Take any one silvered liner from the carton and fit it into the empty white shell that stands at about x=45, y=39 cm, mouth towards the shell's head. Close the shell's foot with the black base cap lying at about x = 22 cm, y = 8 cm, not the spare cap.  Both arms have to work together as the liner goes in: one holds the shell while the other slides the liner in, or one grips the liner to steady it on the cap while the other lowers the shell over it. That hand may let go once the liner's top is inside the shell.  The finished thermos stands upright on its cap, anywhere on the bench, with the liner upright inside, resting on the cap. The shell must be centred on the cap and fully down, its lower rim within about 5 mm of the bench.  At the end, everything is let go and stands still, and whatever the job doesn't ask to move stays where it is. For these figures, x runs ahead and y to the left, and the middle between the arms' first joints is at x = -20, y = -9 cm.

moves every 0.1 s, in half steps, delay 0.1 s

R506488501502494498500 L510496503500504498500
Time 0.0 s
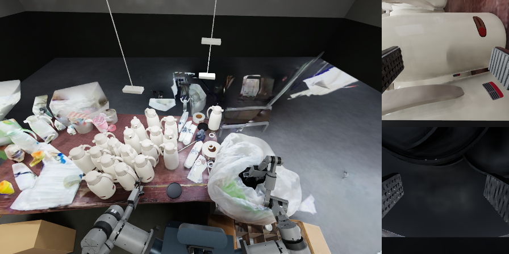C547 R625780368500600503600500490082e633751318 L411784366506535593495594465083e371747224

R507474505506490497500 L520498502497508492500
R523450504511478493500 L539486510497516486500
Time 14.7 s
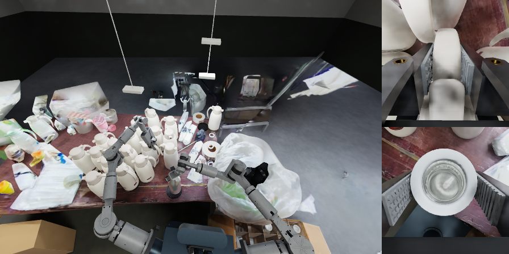C547 R474753361481593531585500552059e561690334 L431759426525597494475501403023e386688363

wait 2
R492508497 L500490500
R485514495 L500478500
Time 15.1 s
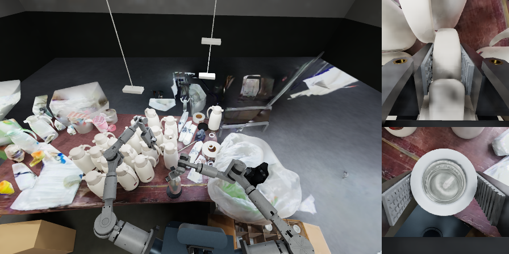C547 R474754361481593532586500552059e561691334 L431759426525597494475501403023e386688363

R485520493 L498456500
R485524490 L500436500
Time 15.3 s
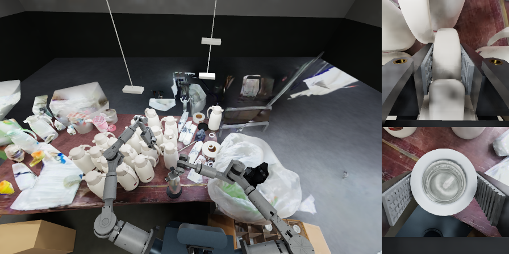C547 R472756361481593532586500551059e559691333 L431755425524597494474500403023e386686363

R491522495e498494498 L502410502
R498520498e502490502 L502392502
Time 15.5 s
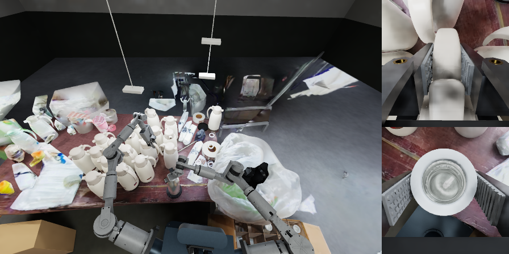C547 R470759359481593531586500552059e559691333 L430746425524597493474500403023e388681364

R500514502 L502378502
R500512500 L504374500504498500490
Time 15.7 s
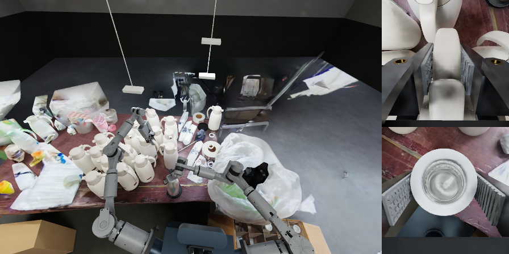C547 R471760360481593531586500552059e559691333 L430734425524597494476500403023e391675364

R500506500500500500522 L506372499506496499490e532442499
R500502500500500500522 L506374495508494499490e532442495
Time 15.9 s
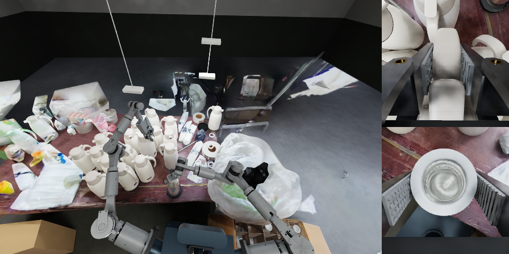C547 R471761360481593531586500552060e559691333 L430724425524597495476501403023e393670364

R500500500500500500521 L509374491510490497490
R500500500500500500511e504480504 L507374491512486497490
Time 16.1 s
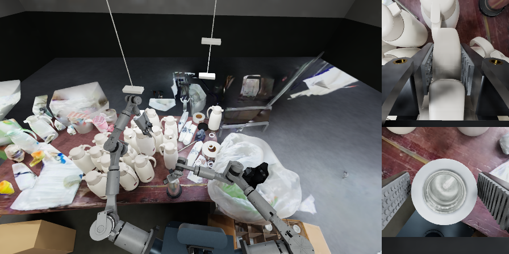C547 R471760360481593532586500552077e559691333 L431708424525597499480505402023e396662363

R502500498504498504500e515482510 L510376485510482497490
R504498502511498507500 L518378478510480499490
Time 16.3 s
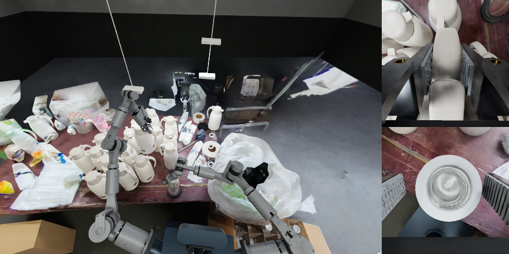C547 R470760359480592532585501552079e559690333 L431698423526597503485507401023e396657361

R504502498520498514500 L544398459506470499490
R505504493528496521500 L567416445502462498490
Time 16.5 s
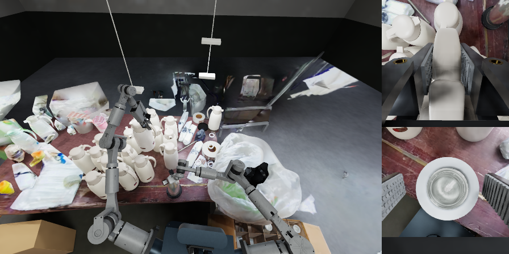C547 R470759360476590537585501552079e562690335 L434686420526596508496509401023e397651359

R507504489537494526500 L584450435498462496490
R511506489543492530500 L593476430494462497490e519506508
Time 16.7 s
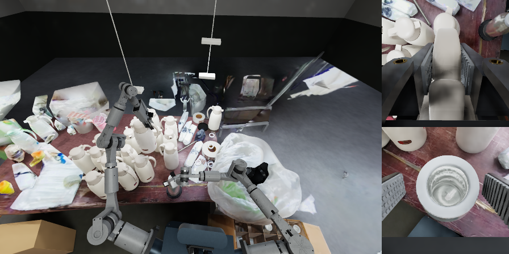C547 R470759360466578551585502553079e569693338 L444678411525596512515508402023e397649358

R510508483546490531500 L593494426492464497490e528514513
R512510485546492531500 L595502426492466497490
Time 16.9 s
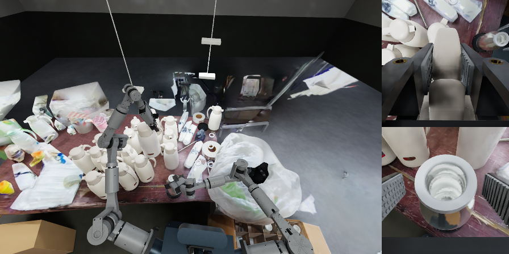C547 R471758359455563563583503556079e573697339 L453677404524596512531504405023e398649359

R512514481545492529500 L587508427494468499490
R514516480545492529500 L581510425496472500490
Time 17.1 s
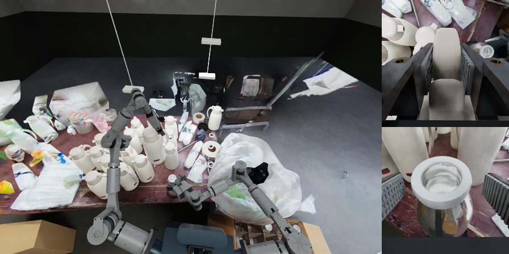C547 R472758359447544573582503558079e574703339 L463678396523597512543501410023e401650359

R512516479543492530500 L575514424498474500490
R512518481543492528500 L571518426500476500490
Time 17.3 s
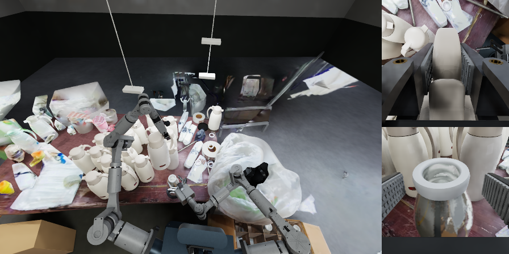C547 R473758358441524577580503560079e574711337 L471679388522597514553500415023e404650360

R508516483539494524500e521604466 L561518433500482500490
R508518485532494521500e528602463 L554516438500484500490e539504504
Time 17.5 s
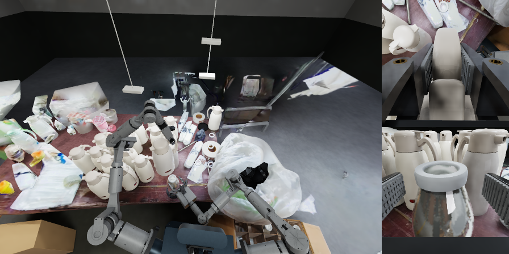C547 R474757356438504578578501562079e576721333 L478682380521597515559500419023e408649360

R511522491519496512500 L536510456500490500490e533504505
R508520495511498505500 L523508471500496500490
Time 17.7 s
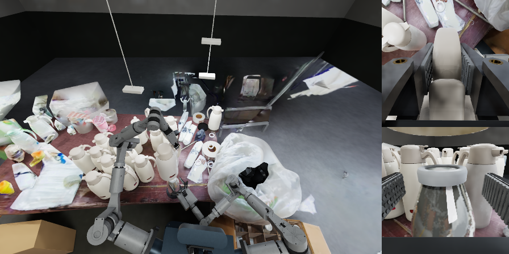C547 R475760355437495578578500563079e578729331 L483683375520597516562500422023e411650360

R502512498e511526489 L511504489
R500512500e514518495 L504500498
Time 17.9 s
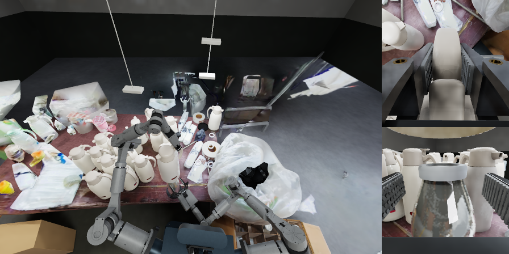C547 R475759355437491577577500563079e579731329 L483683374520597516564500423023e412650360

R502512502
R500512500
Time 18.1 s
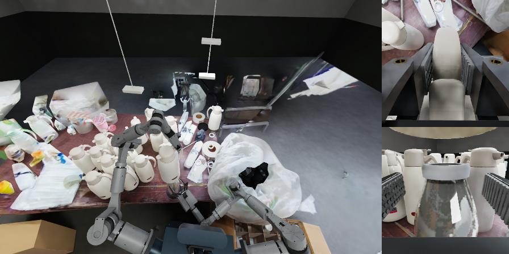C547 R475758354437491577577501564079e579733329 L483683374520597516564500423023e412650360

R500510500
R500510500
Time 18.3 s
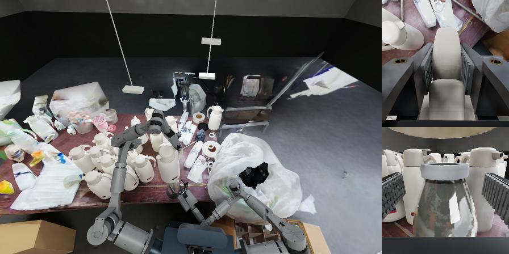C547 R475759355437491577577501563079e579733329 L483683374520597516564500423023e412650360

R500506498
R500504500
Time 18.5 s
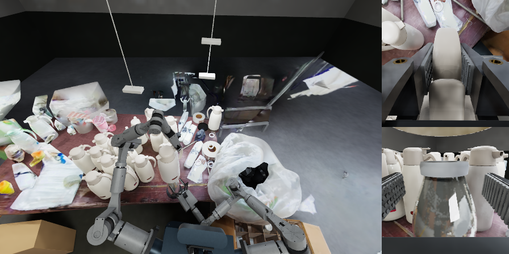C547 R475759354437491577577500564079e579733329 L483683374520597516564500423023e412650360

hold
hold
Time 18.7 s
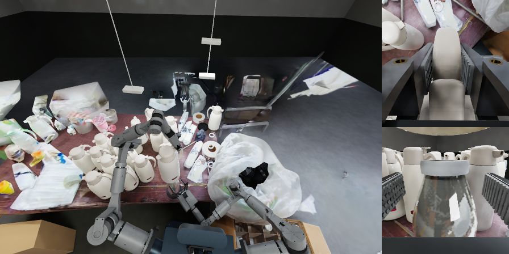C547 R475760354437492577577500564079e579733329 L483683374520597516564500423023e412650360

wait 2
R495506509
R490512515
R484512522e511522489
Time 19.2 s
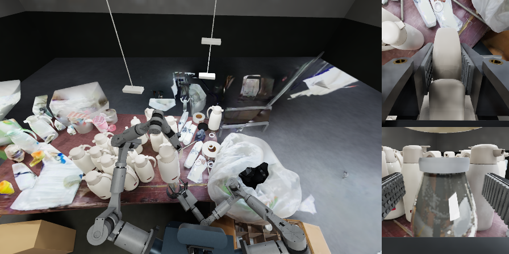C547 R474761356437492577577500564079e580733328 L483683374520597516564500423023e412650360

R479508526e513524489
R485506528
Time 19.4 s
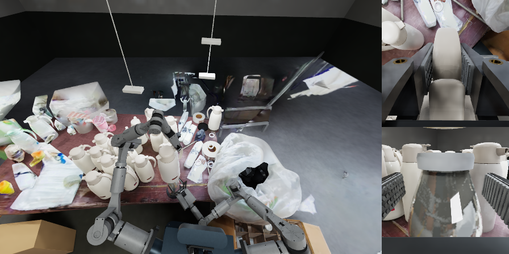C547 R471762358436492576577500564079e580735328 L483683374520597516564500423023e412650360

R488502523
R493500511500500500481 L500506500
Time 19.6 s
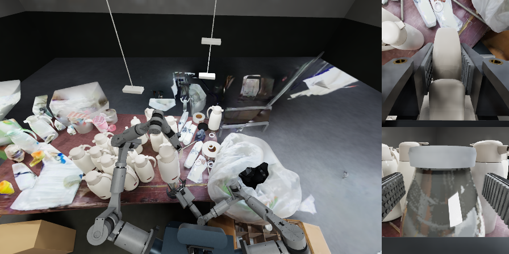C547 R470763361437492577577500564079e580735327 L483683374520597516564500423023e412650360

R498500502500500500481e515522488 L500512500
R500500500500500500484e521528488 L500520500
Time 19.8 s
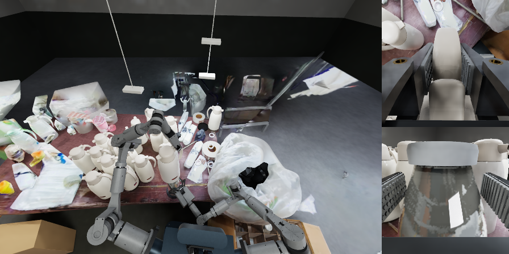C547 R469762361436492576577499564073e581737326 L483684374520597516563500423023e412650361

R502502502500502500487 L500526502
R500500502500500500487 L498528502
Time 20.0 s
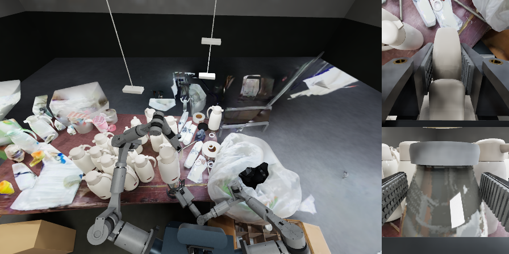C547 R469763361436492577577500564073e582739326 L484686373520597516563500422023e412651361

R500500500500500500487 L498528502
Re515522488 L500528502
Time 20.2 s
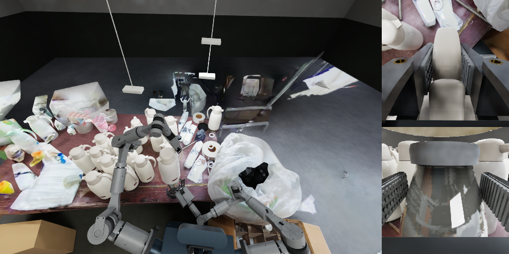C547 R469763361436492577577500564073e582739326 L484689374520597516563500422023e411653362

Re519526486 L500528500
L498528500
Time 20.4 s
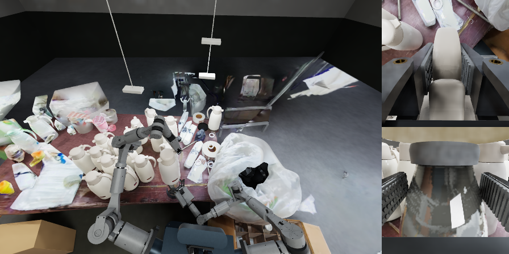C547 R469763361437492577577500564073e584740325 L484693374520597516563500422023e410656363

L498528500
L500522500
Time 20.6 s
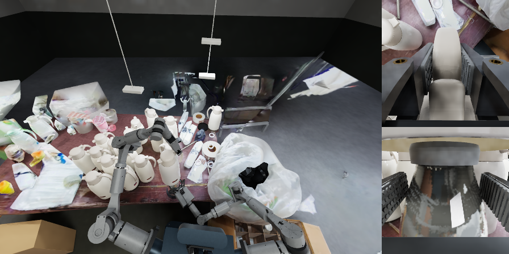C547 R469763361437492577577500564073e584741324 L484696374520597516563500422023e409657363

L500518500
Re513518489 L498510500
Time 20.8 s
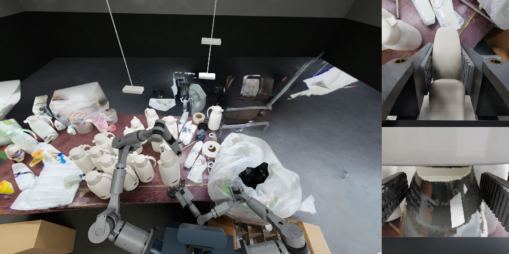C547 R469763361436492577577500564073e584742324 L484698374520597516563500422023e409659364

Re513516491 L498504500
hold
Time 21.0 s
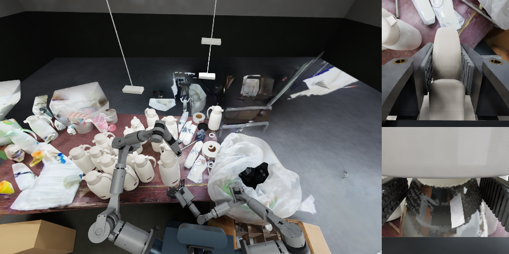C547 R469763361436492577577500564073e585743323 L483698374520597516563500422023e408659364

hold
hold
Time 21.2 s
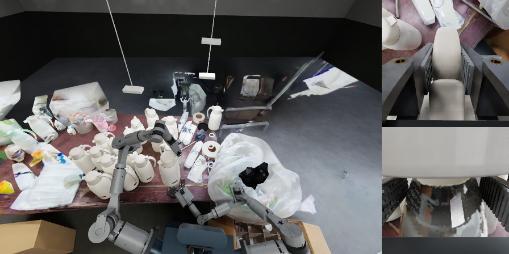C547 R469763361437492577577500564073e585743323 L483698374520597516563500422023e408659364

hold
R500500500500500500514
R500500500500500500508
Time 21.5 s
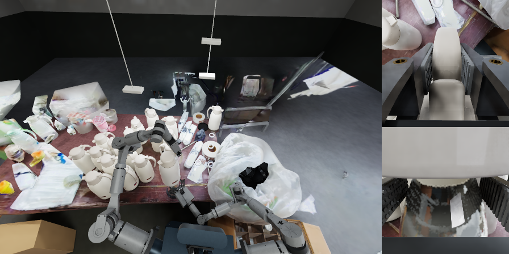C547 R469763361437492577577500564073e585743323 L483698374520597516563500422023e408659364

R500500500500500500507
R500500500500500500505
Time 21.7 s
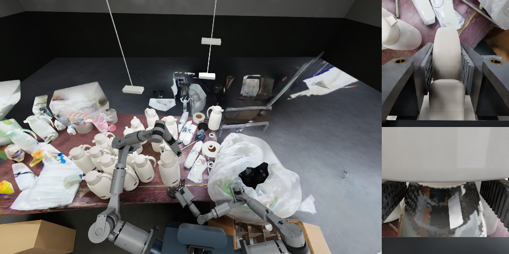C547 R469762361437492577577500564077e585743323 L483698374520597516563500422023e408659364

hold
hold
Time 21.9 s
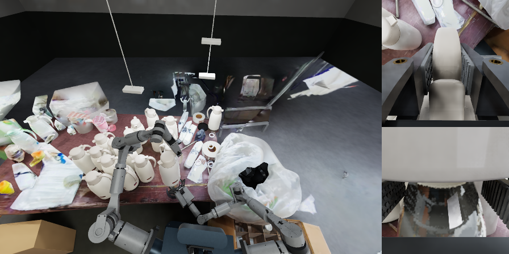C547 R469762361437492577577500564078e586743323 L483698374520597516563500422023e408659364

hold
R507502491
R514502482
R527504467
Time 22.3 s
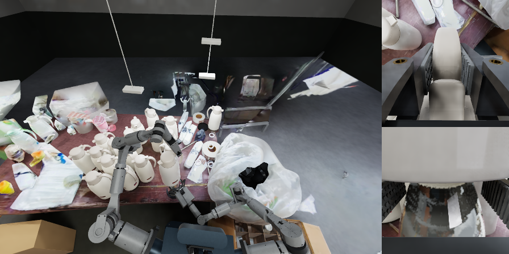C547 R471762360437492577577500564078e587744323 L483698374520597516563500422023e408659364

R539506454
R545514445e546540475 L502502500
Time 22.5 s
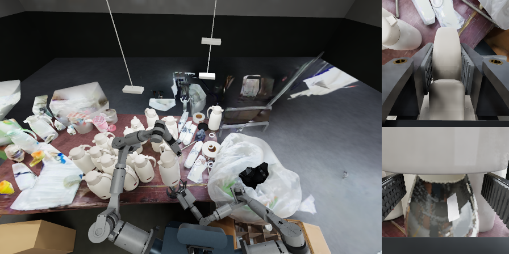C547 R475763355437492577577500564078e589746321 L483698374520597516563500422023e408659364

R546518443496500496500e549544469 L502504500
R547548451485500488500 L510518495
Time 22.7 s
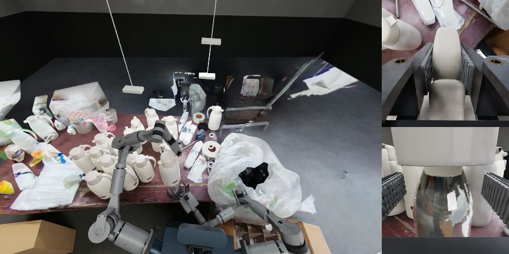C547 R479764349437493577577500564078e594750319 L484698374520597516563500422023e408659364

R540566458476500482500 L517530488
R535578466471500477500 L515554488
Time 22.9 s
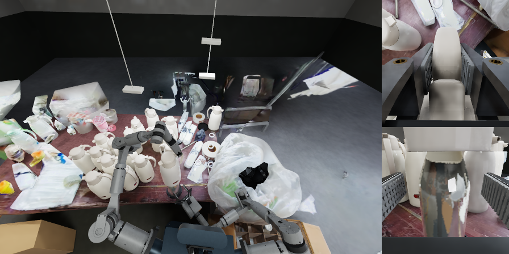C547 R484771344436504577577499564078e597752318 L485701373520597516564500423023e409661364

R529584469467500475500e529514487 L513574491
R526578475469500477500e525514487 L505592493
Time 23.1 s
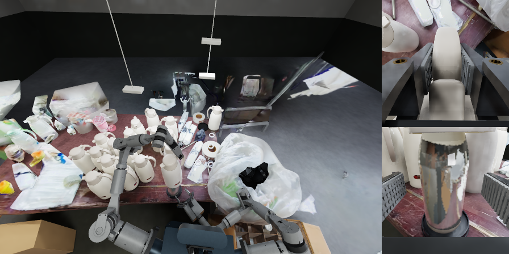C547 R487780341437519576577499564078e600753317 L487708372520596517563500423023e408665365

R524572477472500479500 L500600498
R517548486482500486500 L498604500
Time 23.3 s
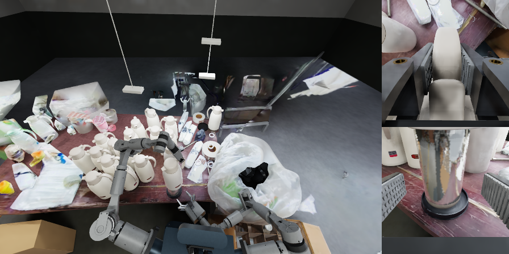C547 R489787339439529573577500564078e601754316 L487716372520597517563500423023e407670366

R509526491491500491500 L496608498e491586507
R506512495496500496500 L496604498e492586505
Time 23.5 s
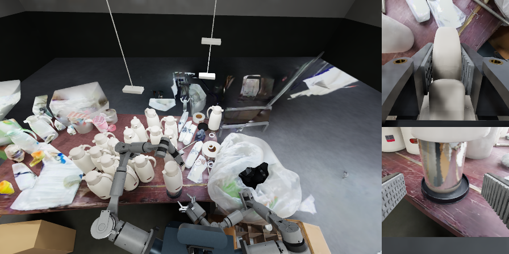C547 R490791337440536572577500564078e602754316 L487726372520596517563500423023e406677367

L500602496
L500582496
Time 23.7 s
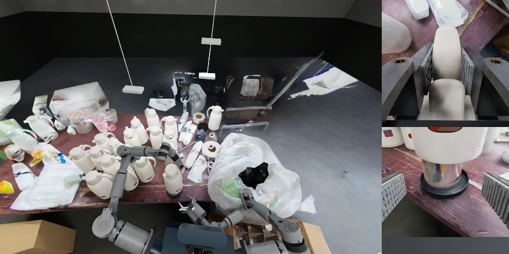C547 R491792337441538571577500564078e602754316 L487740372520597517564500423023e404687367

L498564496
L500544498
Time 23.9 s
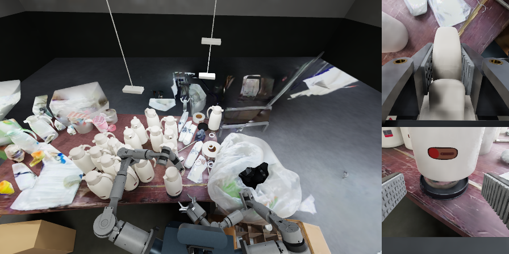C547 R491792337441538571577500564078e602754316 L487745372520597516564500423023e403691367

Re503508492 L500534498e502534498
Re503508492 L500518500e504524498
